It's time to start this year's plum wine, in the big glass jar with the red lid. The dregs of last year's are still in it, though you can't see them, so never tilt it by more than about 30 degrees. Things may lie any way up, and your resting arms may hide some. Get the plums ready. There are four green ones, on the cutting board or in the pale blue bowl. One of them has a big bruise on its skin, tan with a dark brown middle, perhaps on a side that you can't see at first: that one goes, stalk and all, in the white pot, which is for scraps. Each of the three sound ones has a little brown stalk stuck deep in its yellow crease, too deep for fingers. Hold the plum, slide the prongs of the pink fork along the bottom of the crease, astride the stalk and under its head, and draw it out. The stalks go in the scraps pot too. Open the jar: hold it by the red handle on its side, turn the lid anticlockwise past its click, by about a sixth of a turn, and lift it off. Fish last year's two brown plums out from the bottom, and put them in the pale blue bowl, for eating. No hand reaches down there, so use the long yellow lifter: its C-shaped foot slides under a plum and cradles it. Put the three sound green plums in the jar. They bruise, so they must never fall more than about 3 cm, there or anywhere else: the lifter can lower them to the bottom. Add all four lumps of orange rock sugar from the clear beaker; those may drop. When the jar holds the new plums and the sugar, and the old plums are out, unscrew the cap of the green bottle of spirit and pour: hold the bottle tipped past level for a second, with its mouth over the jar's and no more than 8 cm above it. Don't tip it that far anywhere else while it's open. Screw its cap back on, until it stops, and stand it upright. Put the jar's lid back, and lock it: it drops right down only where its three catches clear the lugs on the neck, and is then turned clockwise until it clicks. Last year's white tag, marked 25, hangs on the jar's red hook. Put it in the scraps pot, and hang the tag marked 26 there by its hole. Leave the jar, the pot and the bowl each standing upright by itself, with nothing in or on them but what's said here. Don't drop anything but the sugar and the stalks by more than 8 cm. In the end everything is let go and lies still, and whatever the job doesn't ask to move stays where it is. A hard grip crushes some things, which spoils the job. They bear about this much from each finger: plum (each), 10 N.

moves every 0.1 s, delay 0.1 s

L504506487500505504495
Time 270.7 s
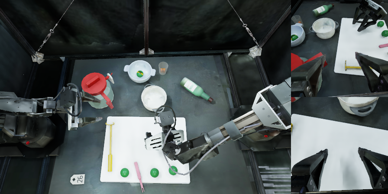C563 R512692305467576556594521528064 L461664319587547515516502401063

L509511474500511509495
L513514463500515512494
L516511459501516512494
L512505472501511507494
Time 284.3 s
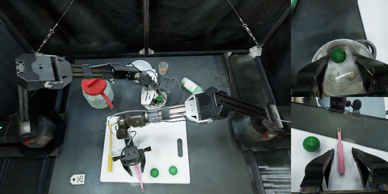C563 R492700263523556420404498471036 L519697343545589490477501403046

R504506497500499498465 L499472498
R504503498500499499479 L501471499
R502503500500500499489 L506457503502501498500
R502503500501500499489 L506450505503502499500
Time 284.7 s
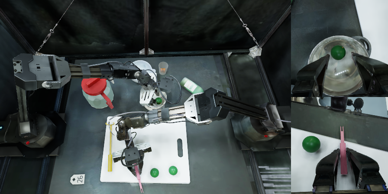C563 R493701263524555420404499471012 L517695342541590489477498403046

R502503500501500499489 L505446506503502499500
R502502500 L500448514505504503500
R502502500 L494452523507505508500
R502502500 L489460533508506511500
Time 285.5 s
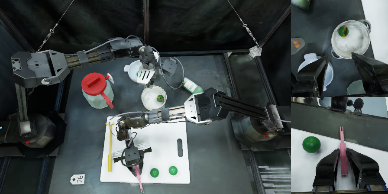C563 R493701262524555420404499471012 L510675355521598494468501405046

R501486500 L488497531505505509500
R499482500 L488502533505504509500
R498476501 L487506536506505510500
R496475501 L489505530506504508500
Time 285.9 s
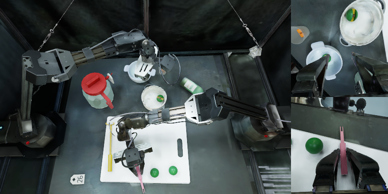C563 R494700262526556421405502470012 L505677365507600498461501408046

R496479501 L490507528506504508500
R496484501 L492509525506504508500
R495485500 L493510522505504508500
R496486500 L494507519504503506500
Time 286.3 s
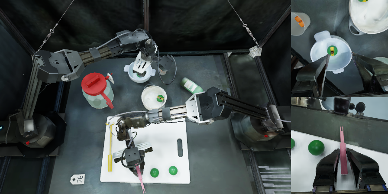C563 R494698262526556421405502470012 L500682373495600503456500410046

R496486500 L497501513503502503500
R495485500 L498501511503501502500
R497489501 L499501510503502502500
R498493501 L499502509503502502500
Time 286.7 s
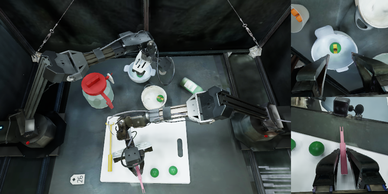C563 R494696262525556421405501470012 L498686377489599505454499411046

R498495501 L500501509503502502500
R498498501 L500501508503501502500
R499499501 L500500508503501502500
R498499501 L500500507503502502500
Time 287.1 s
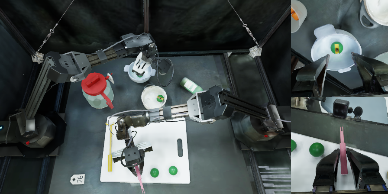C563 R494695262525556421405501470012 L497689378485599507452499412046

L501497506
L502495505
L503494503
L504493503
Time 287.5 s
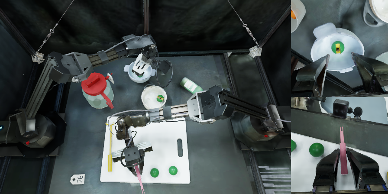C563 R494694262525556421404500470012 L496690379482598508451499413046

L503493503
L503493503
L502494502
L502496501
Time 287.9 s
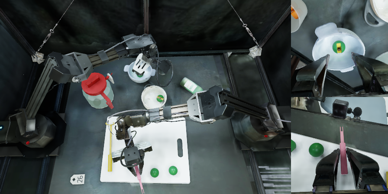C563 R493694262525556421404500470012 L496690380483598509451499413046

L501496501
L501497500
L500498500
L500498500
L500498500
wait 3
L499508500
L497517502
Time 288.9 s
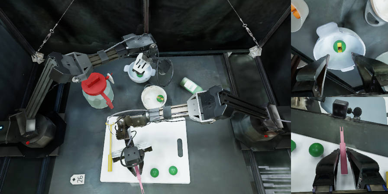C563 R493694262525556421404500470013 L497689380483598510451500413046

L496523502
L494525502
R510490503 L493525503
R519479507500501501490 L492526503
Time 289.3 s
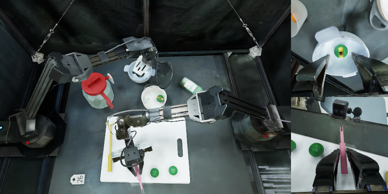C563 R494694262525556421404500470013 L497694381485598510450501413046

R517477507 L493522502
R519474511500502501490 L494517501
R523474514501502501490 L494514500
R526470516501503501490 L494513500498499502500
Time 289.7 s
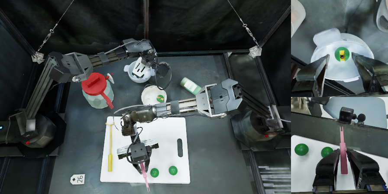C563 R500686264523556420404500472013 L496697381486598511450502414046

R518480512 L494512500
R519482513 L494512500499499502500
R523480516501501501490 L495509500
R527474519501502501490 L498505500
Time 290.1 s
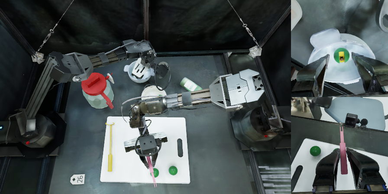C563 R506678268520557420403499474013 L495699381485598510450501413046

R519482515 L499503500
R520484516501501500490 L499501500500499500495
R524483518501501500490 L499500500500499500495
R527477523501502501490 L500500500500500500494
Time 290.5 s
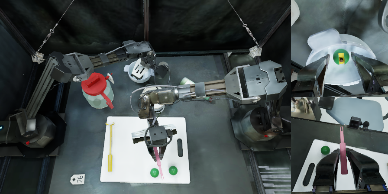C563 R512670274517558420403497476013 L495701381484598510451500413043

R519486518 L501499500500500500494
R519488518 L500499500500500500494
R522487521501501499490 L501499500500500500494
R525481525501502499490
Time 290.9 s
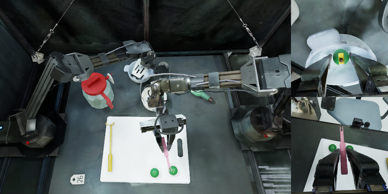C563 R518662280514558420402495479013 L495701381484598510451500413035

R518489520
R517491521501502499490
R520490525
R523485530501502500490
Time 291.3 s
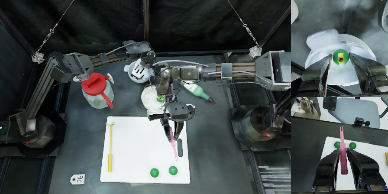C563 R524655288512559420402494481013 L495701381483598509451500413034

R516492523
R515493524 L501499500500500500495
R517493527500501499490 L501500500500500500507
R519490534501502499490
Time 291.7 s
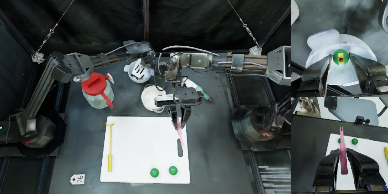C563 R529650297509560421402492483013 L495701381483598509451500413034

R517492539501504500490 L500490500
R515494539 L500480500
R513495540501503500490 L500472500
R508498528 L501476500
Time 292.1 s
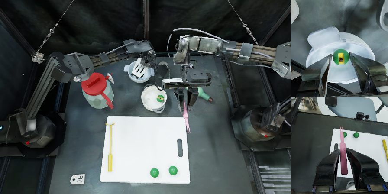C563 R534645310505561421401491487013 L494699381482598509452499413034

R506499529 L500471498501503498500
R505500533501501500490 L499464497501504498500
R505502540501502500490 L498460495500505498500
R503507544500504500490 L494466489500508498500
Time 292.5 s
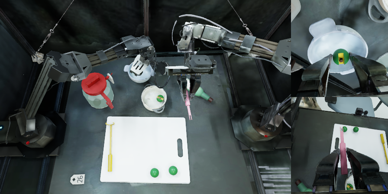C563 R536643320502562422401489489013 L493692381481598508450498414034

R500510544500503500490 L492472483500512499500
R499511543500503500490 L489477478499514500500
R496514542501503500490 L490483474499515501500
R493518542501503499490 L491485473499515501500
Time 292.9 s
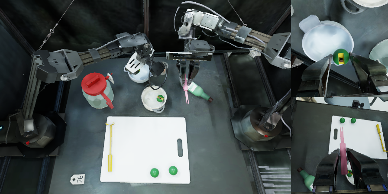C563 R535644335497563422401487494013 L490685375482598509439496421034

R492520542500503499490 L492486472499516501500
R495515528 L494489480499511500500
R493518527500502500490 L496491480499511500500
R489522529 L496491478499513501500
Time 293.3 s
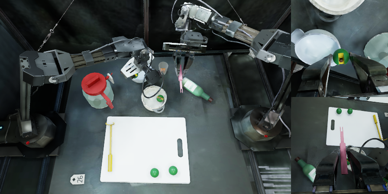C563 R532648347493563423401486497013 L489682367483598510427494431034

R486526534500502500490 L497490473499515501500
R492520525 L498492479499511501500
R491521523501502500490 L501494479499511501500
R486525524501502500490 L502494478498513501500
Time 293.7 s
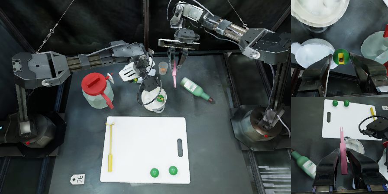C563 R528654355491563423401485499013 L489680360483598511418493443034

R483530529501503500490 L504493474498515502500
R489523521 L503493479499511501500
R488523519500502500490 L505495480499511501500
R483527519500502501490 L507495480499513501500
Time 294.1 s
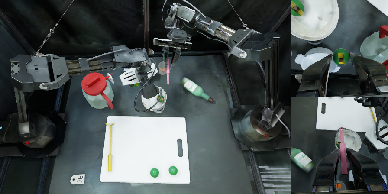C563 R522661363488564424401484501013 L491679354483598512411490455034

R479533522500503501490 L509496478498515502500
R486524515 L508496482499511501500
R486523512 L515498482499514501500
R484525512500502500490 L522501479498518502500
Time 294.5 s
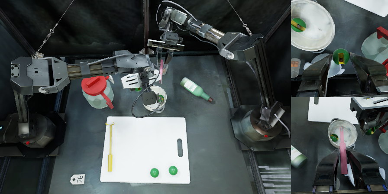C563 R516669368486564425402482503013 L494678348484598513406489468034

R488521508 L517502484498514502500
R493512500 L518504485498514502500
R496507493 L519505489498514502500
R497506489 L520505490498514502500
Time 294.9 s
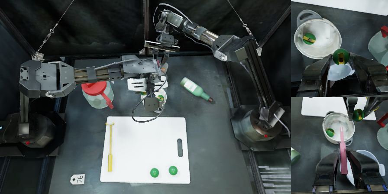C563 R512674371483564425402481505013 L500678343485598513402487486034

R499504489 L514504491499510502500
R500500492 L511504494499508502500
R501498496 L511504495499507502500
R501498497 L510504496499507501500
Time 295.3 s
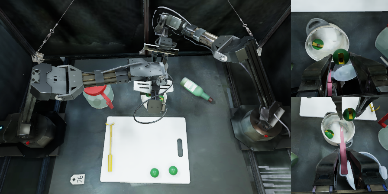C563 R512675369484564425402482506013 L505679342485598513401485497034

R501499497 L509503497499506501500
R500499497 L509503497499506501500
L508504496499506501500
L508503496499506501500
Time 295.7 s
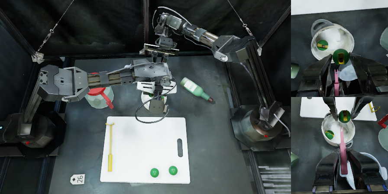C563 R512675368484564425402482506013 L508680342485598513401484504034

L507502495500505501500
L504501496500504501500
L501501496
L501500497
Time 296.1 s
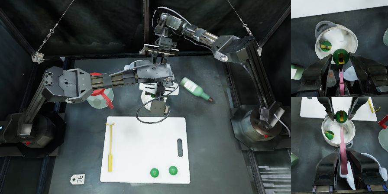C563 R512675368484564425402482506013 L510681341485598513402484508034

L500501498
L500501498
L500501498
hold
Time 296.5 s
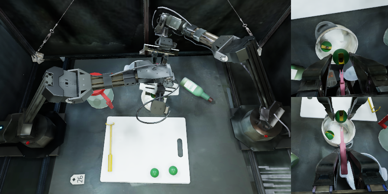C563 R512675368484564425402482505013 L511681341485598513402484509034

hold
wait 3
R499501497498499501490
R497502495496497502490
R496504494494497502490
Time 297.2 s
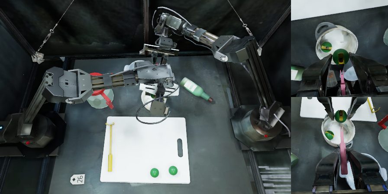C563 R512675367484564424402482505013 L511681341485598514402484509034

R497505493495498501490
R498506492497499500490
R498505494
R499505496
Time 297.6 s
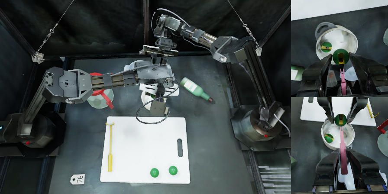C563 R511675365485560422402480503013 L511681340485598514402484509034

R499503499
R500502499
R500502499
R500502499
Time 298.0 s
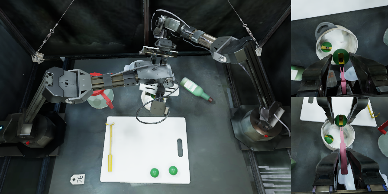C563 R511675365485560421402480503013 L511681340485598514402484509034

hold
hold
R500502498
R500503495
R499502494
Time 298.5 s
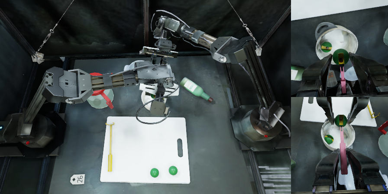C563 R511676364485560421402481504013 L511681340485598514402484509034

R499500493
R499498493
R499497493
R499497495
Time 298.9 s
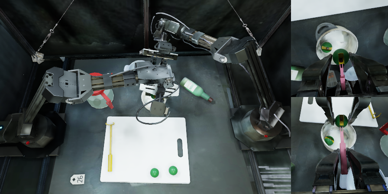C563 R511677363485559421402481504013 L511681340485598514402484510034

R499497495
R498497496 L499500502
R498497496 L500500502
R498497496 L499501502
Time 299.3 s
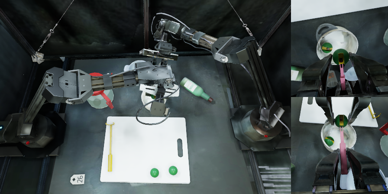C563 R511677362485560421402481505013 L511681340485598514402484510034

R498497496 L499500502
R498498496 L499500502
R499497496 L499500502
R499498497 L499501502
R499499497 L499500502
R499500498 L499501502
R499500498 L499500502
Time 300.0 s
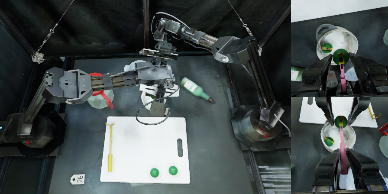C563 R511676362485560421402481504013 L511681340485598513402483510034

R499500498
hold
L500500502
R500501502
R504502509 L502499494
R505502511500503500490 L502499493
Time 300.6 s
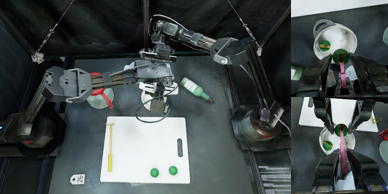C563 R509676358487559420402480501013 L510681342484598514402483508034

R504502509 L502500494
R502502505 L502500495
R501502501 L501499497
R500501499 L501499498
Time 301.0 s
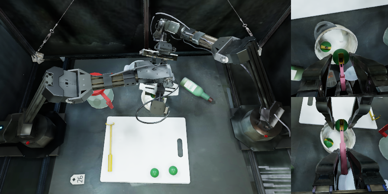C563 R510676361485559421402480504013 L510681341484598514402483509034

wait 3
R500501498
R500501497500500501490
R500500496
R500499497
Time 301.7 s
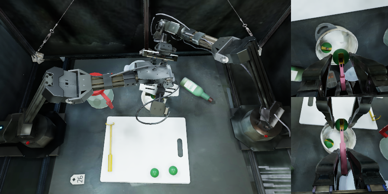C563 R511676360485559420402480504013 L510681340485598513402483510034

R499499497
R499499496 L500500502
R499499495 L500499502
R498499494 L500499502
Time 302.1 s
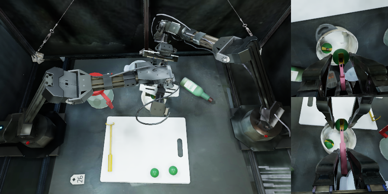C563 R511676360484559421402480504013 L511681340485598513402483510034

R498498491
R497498489
R497498487
R497498486
